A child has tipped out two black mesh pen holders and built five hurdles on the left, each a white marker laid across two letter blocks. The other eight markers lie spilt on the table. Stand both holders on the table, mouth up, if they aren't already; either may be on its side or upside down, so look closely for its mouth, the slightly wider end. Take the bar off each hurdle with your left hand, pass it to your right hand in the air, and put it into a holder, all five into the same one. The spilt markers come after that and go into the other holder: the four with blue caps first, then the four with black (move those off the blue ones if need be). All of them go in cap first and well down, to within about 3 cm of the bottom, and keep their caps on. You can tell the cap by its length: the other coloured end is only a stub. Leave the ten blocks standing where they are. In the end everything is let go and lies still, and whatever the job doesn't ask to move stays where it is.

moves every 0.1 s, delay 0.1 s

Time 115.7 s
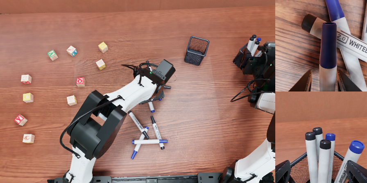C570 R607697365509533594600500491065 L502721326493598520596501529024

R502499500 L500501499499500500494
R502499500 L500501499499500500494
R502499500 L500501499499500500494
R502499500 L500501499499500500494
R502499500 L500500499499500500494
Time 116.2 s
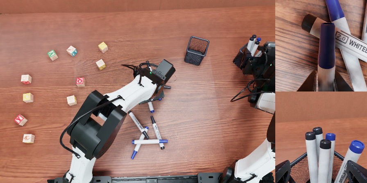C570 R607697365508533594600500491065 L502721326493598520596501529015

R502499500 L500500499499500500494
R502499500 L500501499500500500495
L500501500500500500495
R500487497502500499500 L505485505502500498507
R500476493503500499500 L509469510505500496500
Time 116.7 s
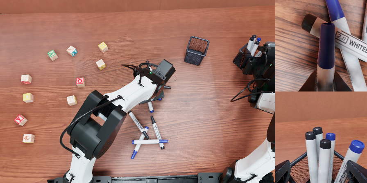C570 R606696365509533594600500491065 L502721326493598520596501529014

R499464487503500498500 L509457511505500496500
R498456484503500498500 L510446512506500495500
R493453483503498499500 L509436511505498492500
R488452484504496500500 L509428511504496490500
R473456486505491502500 L508434512497488483500
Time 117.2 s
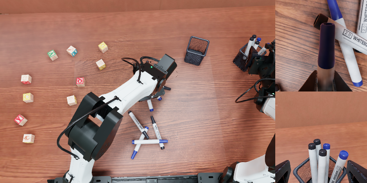C570 R605679358509532594600500491065 L501707326492598515595503531014

R460461487505486504500 L508444512490481476500
R443470487506481508500 L508450511483473469500
R430475488506477510500 L510454509479469464500
R420481488506473512500 L514459508475467461500
R417484487506472513500 L515463504472467459500
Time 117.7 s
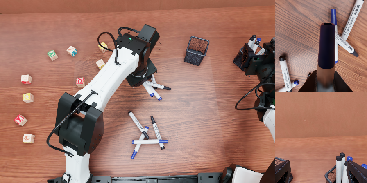C570 R587668353489525596599507510065 L497692331518598498578487561014

R416485486506472514500 L517462504471467458500
R416486484505472514500 L517457505471466458500
R418491485503472515500 L516452503470466458500
R419497485502472515500 L514449500469466458500
R419499485501472515500 L513452501469468459500
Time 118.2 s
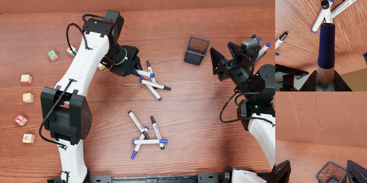C570 R555661347453509588587518545065 L497682334564576487534487593014

R419503484499473514500 L511456500470471461500
R420499486500473513500 L511464499478478469500
R422491488503474513500 L510471497483484475500
R426495491502477512500 L510485495488491483500
R429498494501479510500 L507496494490495488500
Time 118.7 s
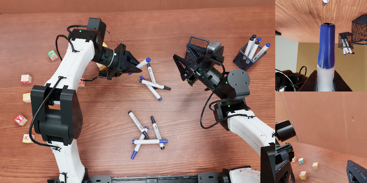C570 R523657341425492566562525574065 L498681336586550493504506600014

R438503500500484508500 L506493495494497491500
R446507505500488506500 L505488496496498493500
R459514506499493504500 L504485497497499493500
R470520507498497502500 L504484497498499494500
R481523505497500501500 L504484498499499494500
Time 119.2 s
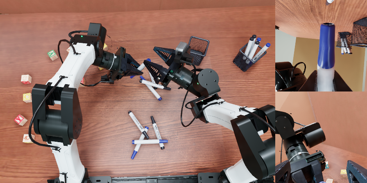C570 R502662340415487552547528584065 L499683336588547493502510599014

R487523503497501500500 L504484497499500494500
R491514502 L504484497499500494500
R494509501 L504484498500500494500
R495506501 L504484498500500494500
R495506500 L504484498500500494500
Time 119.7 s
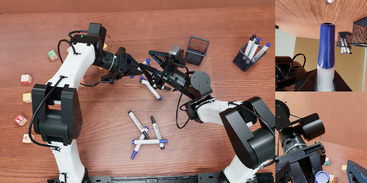C570 R500666340416488553548530583065 L499683336588547493502510599014

R495506500 L504484498500500494500
R495506500 L504484498500500494500
R495506500 L504484498500500494500
R495506500 L504484498500500494500
R495506500 L503485499500500495500
R495505500 L502488499500500496500
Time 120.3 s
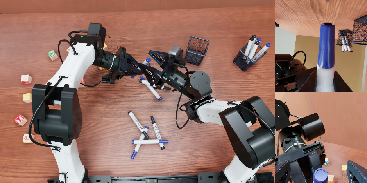C570 R500668340416489553548530583065 L499682335590544493503511599014

R497503500 L501490499
L501491500
L501492500
L501493500
L500493500
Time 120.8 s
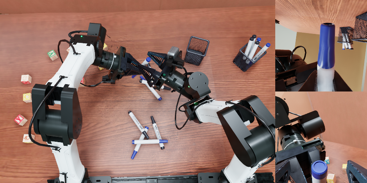C570 R499668340416489553548530582065 L500681335590543492503511599014

L500493500
L500493500
L500493500
L500493500
L500493500
L500493501
L500494501
L501494501
L501495501
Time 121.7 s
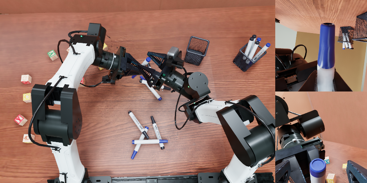C570 R499668340416489553548530582065 L499681335590542492503512599014

L500495501
L500495501
L501496501
L501496501
R500499501500500500460 L500496501
R500499501500500500460 L501496501
R500499501500500500460 L501496501
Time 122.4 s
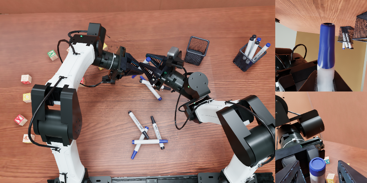C570 R499668340416489553548530582026 L500681335590542492503512599014

R499499501500500500474 L501496501
R500499502500500500487 L501496501
R500499502500500500487 L501496501
R500500500500500500487 L501496501
L501496501
L501496501
L501496501
R500500500500500500506 L501496501502500500527
L501497501502500500527
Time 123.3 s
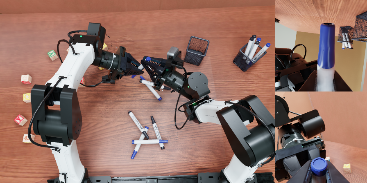C570 R499668340416489552547531583014 L499680335590542493502512599027

L501498501501500500513
hold
L500503501
L500503501
L501503501
L501504501
R507497497501500500500 L492496504502500501500
R515494494503500501500 L484487508503500500500
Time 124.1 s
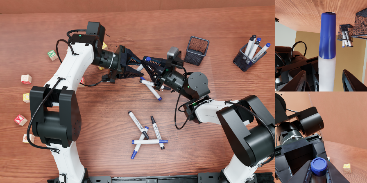C570 R499668340416489552547531583014 L499678335590542493502511599041

R527494496502502499500 L477486506508503502500
R537496499500504496500 L474492503512508503500
R547480513500509491500 L484501490522518507500
R551461525503512487500 L494508483532527510500
R557449535507515483500 L501525473535536513500
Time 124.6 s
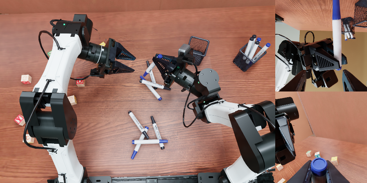C570 R516668348423504564561533572014 L491668331587548489516494599041

R560442541510517480500 L506532465537542515500
R564457544507518477500 L509532462539547514500
R566470548505519475500 L508530460538550513500
R565477548505519476500 L505529459537551513500
R563482547504519476500 L503531460536551512500
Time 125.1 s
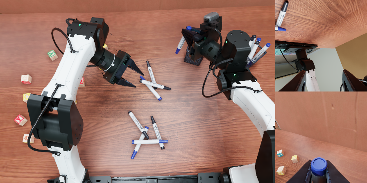C570 R540656368445524580583514553014 L497674317568568472566459563041

R549501538502515481500 L502531461535552512500
R538512529502511485500 L501531464534552511500
R522527514500506490500 L501531465532554511500
R513536504498503493500 L500532465530554511500
R508526499498502496500 L499533467529555511500
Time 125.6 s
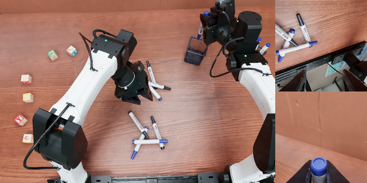C570 R550661378458530586590501544014 L502679304544585470588453498041

R507522496497501497500 L498532468527556511500
R506513497 L497532469527556511500
R505510496 L498532470526556511500
R505510496 L497532470525556512500
R505510496 L497532471525557513500
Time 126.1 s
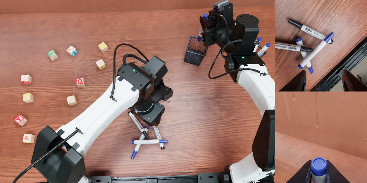C570 R551664378459532586590500543014 L508688288519597482558474423041

R505509496 L497534474523554513500
R505509496 L496535477522551514500
R504507497 L492543485516540514500
R504505498 L489549491512530514500
R504505498 L487547498507519512500
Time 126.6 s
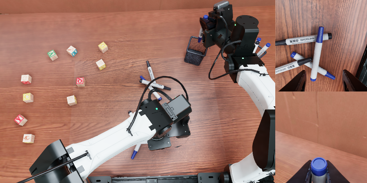C570 R551665378459532585590500543014 L512697280508600496513495401041

R504505498 L486544500504511511500
R504505498 L486535501502507511500
R504505498 L486528499501505511500
R503505498 L488522499501504510500
R501502498 L489520499501504509500
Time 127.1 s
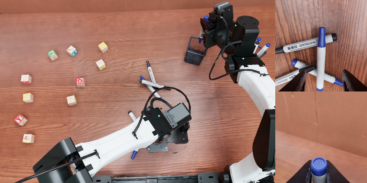C570 R552666377460533585590500543014 L511703280505600499506499400041

R501501499 L489520499501504509500
L489520498501504509500
L489520498500503509500
L489520498500503509500
L489520498500503509500
L489520498500503509500
L489520498500503509500
L489520498500503508500
L490517499500503507500
L494510500501502504500
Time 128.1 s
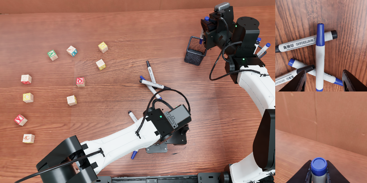C570 R552667377460533585591500542014 L509707279500600498505498400041

L497506501501502503500
L497506500501502503500
L497506500
L497505500
L497505500
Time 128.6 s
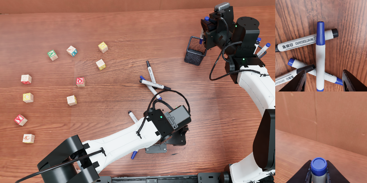C570 R552667377460533585591500542014 L509707280499600499504499400041

L497506500
L497506500
L497506500
L497505499
L497505499
L498505499
L497504500
L497504500
R499508500 L498510501
R499517501 L498516501
R498532503 L497523501
R497545505497500501500 L496526501
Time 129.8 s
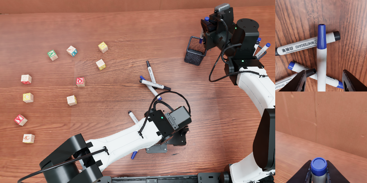C570 R552668378460530587591498542014 L510711280499600500503500400041

R496555507495500501500 L496526501
R494557508495500501500 L495524501
R494552509496500500500 L494521500
R494549508496500500500 L494518500
R494542506496500501500 L495512501
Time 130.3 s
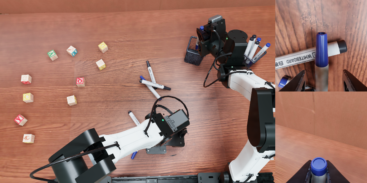C570 R552687381460531586591499542014 L510719280499600500502500400041

R494536504496500501500 L495508501
R494524501497500501500 L496505501
R494515500 L496504501
R494509500 L496504501
R494509500 L496504501
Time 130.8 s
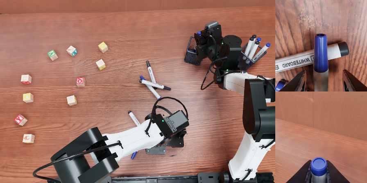C570 R552694382460531586591499542014 L510720280498600499502499400041

R494509500 L496504501
R494509500 L496504501
R494509500 L497503501
R494509500 L498502501
R495507500
R496506500
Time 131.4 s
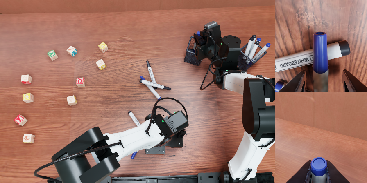C570 R552694382460532586591499542015 L509721280497600499502499400041

R496506500
R496505500
R497503500
R497503500
R497503500
R497503500
R497503500
R498503500
R498503500
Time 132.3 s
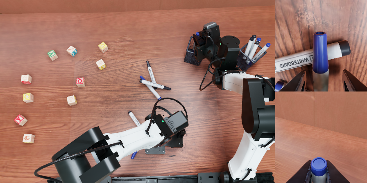C570 R551695382460533586591500542015 L509721280497600499502499400041

R499502500
hold
hold
R499501500500500500540 L500500500500499500495
R500501500500500500540 L500500500500499500495
R500501500500500500533 L500500500500500500494
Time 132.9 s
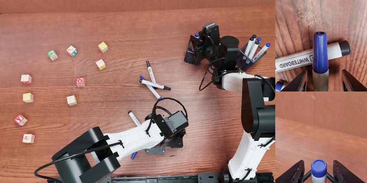C570 R551695382460533586591500542053 L509721280497600499502499400036

R500501500499500500513 L500500500500500500494
R500501500499500500506 L500500500500499500494
L500500500500499500494
L500500500500500500494
L500500500500500500494
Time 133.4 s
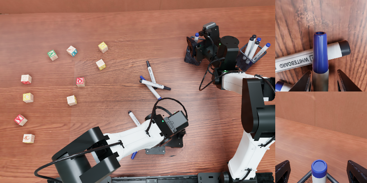C570 R551696382460533586591500542066 L509721280497600499502499400024

L500500500500499500494
L500500500500499500494
L500500500500500500494
L500500500500500500494
L500500500500500500494
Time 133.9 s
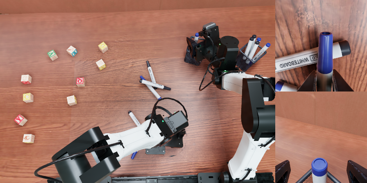C570 R551696382460534585591500542066 L509721280497600499502499400014

L500500500500499499495
L500500500500500500495
L500500500500500500495
R501489499502500500500 L506486504502500497507
R502479497504500500500 L513472508503500494500
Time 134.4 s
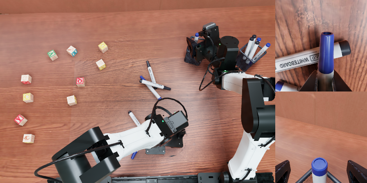C570 R551696382460534585591501542066 L509721280497600499502500400014

R503475495504500500500 L513461508504499493500
R504471493504500500500 L515450509504499492500
R505465490504500500500 L514440511504496491500
R506464487504500500500 L513437512502493491500
R506463485504500500500 L511444519498480490500
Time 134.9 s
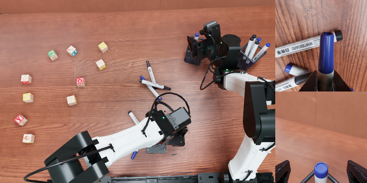C570 R551690379460534585591500542066 L509706282497600499505499400014

R505463484504499500500 L511453524494469488500
R505461483504499501500 L510459527489458486500
R504460482504499502500 L511462528485451484500
R500461479505498504500 L513465528482448484500
R496462476505497505500 L513469527478447485500
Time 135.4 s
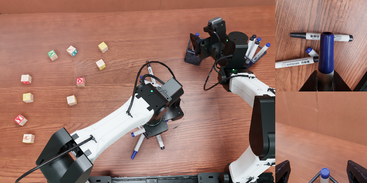C570 R551679375460531586591500542066 L508694293512599490550486415014

R490466472505496507500 L513470526476447486500
R486468469505496509500 L514469527475447486500
R481472465506495511500 L514468527474447486500
R476473463507494512500 L514467528473447486500
R472477461506493513500 L514467528471448486500
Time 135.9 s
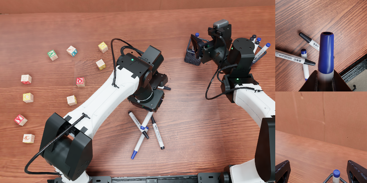C570 R546668363454520586589508546066 L508687306538590479588458479014

R472479460505493513500 L514467529468449486500
R472481459505493514500 L513467529465451486500
R473482459505493514500 L512467530463452485500
R475484460505494514500 L512466531462453485500
R476486462504495514500 L512465532460454485500
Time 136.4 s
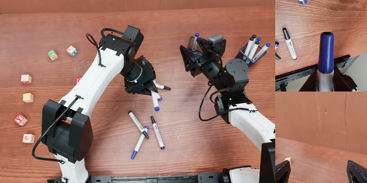C570 R533662348443504582581518556066 L509680319564574477572454551014

R477489465504496513500 L512465533458456484500
R479491467504497512500 L512465534457457483500
R481499474502499510500 L510474530456461483500
R482506480500500509500 L508482524453465484500
R485508489499501507500 L506495514459474486500
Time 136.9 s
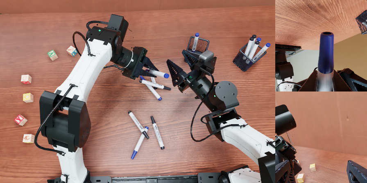C570 R524659338441491581576527559066 L511674332585552488527477593014

R483511493499499506500 L505507508465481489500
R477513492499495503500 L505513502475489493500
R472512490500492502500 L504516500482493496500
R470510490501490501500 L504511498488496497500
R469509490501489500500 L505505498491498498500
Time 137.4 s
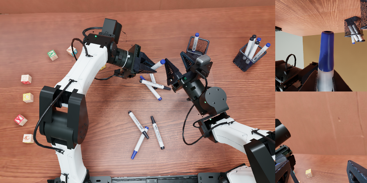C570 R523665341449490585580531551066 L510680335589544490514494599014

R469507489502488500500 L506499497492499498500
R470504489502487499500 L507496497495500498500
R471504488502487499500 L507494497496500498500
R473502488503487499500 L507494497496500498500
R476499488503488499500 L508494497496501497500
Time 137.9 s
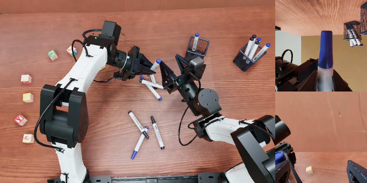C570 R520669341448490585579532552066 L510681335589544490512498599014

R478498489503489499500 L508494497497501497500
R479495489503489499500 L508493496497501497500
R480495489503489499500 L508492496497501497500
R481494489503489499500 L508492496497501497500
R481494489503489499500 L508492496497501497500
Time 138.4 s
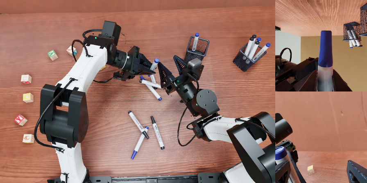C570 R519670341447491584579532553066 L510681335589545490512498599014

R481494489503490499500 L508492496498501497500
R483494490503491500500 L509492496498502497500
R485494491503491500500 L509493496498502497500
R493494496503495500500 L506493497499501497500
R496494498503497500500 L504492499499501497500
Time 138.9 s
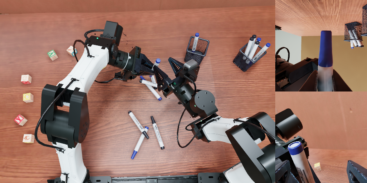C570 R514670338441491580575532559066 L511681334589545489512499599014

R497494499503498500500 L503493499499501497500
R497494499502498500500 L503493499499501497500
R497493499502498500500 L503493499499501497500
R498493499503498500500 L503493499499501497500
R498492499503498500500 L503492499499501497500
R498492499503498500500 L503492499499501497500
R498492499503498501500 L504492500499501497500
R498492499503498501500 L503492500499501497500
R498492499503498500500 L503492500499501497500
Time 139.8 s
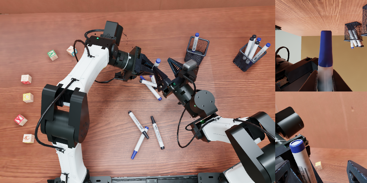C570 R514670338440491580574532559066 L511682334589545489512500599014

R498492499503499500500 L504491500500501496500
R498492499503499500500 L504491501500501496500
R499492500503499500500 L503491500500501497500
R498492499503499500500 L503491500500501497500
R498492499503499501500 L503491500500501497500
R498492500503499501460 L503491500500500497500
R498492500503499500460 L503491500500500497500
R499493500503499500460 L503491499500501497500
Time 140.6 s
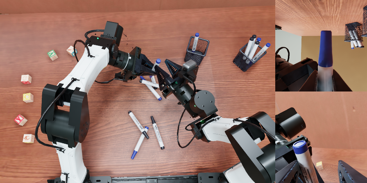C570 R512670337438490578572531562027 L511682334589545489512500599014

R503495503502501500474 L503491499499501497500
R507495505501503500486 L503490499500501496500
R507495505501503501486 L503490499501501496500
R500500500500500500486 L503490499500501496500
L503490498500501496500
L503490498500501496500
R502500502 L503490498500501496500
R503500502500501500506 L503490498500501496527
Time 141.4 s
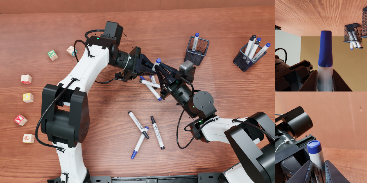C570 R511670336436490576571530564015 L511682334589545489511501599014

R502500501 L503490498500501496527
L503491499500501497514
R501499501 L502493500
R502499501 L501495500
R502498501 L501496501
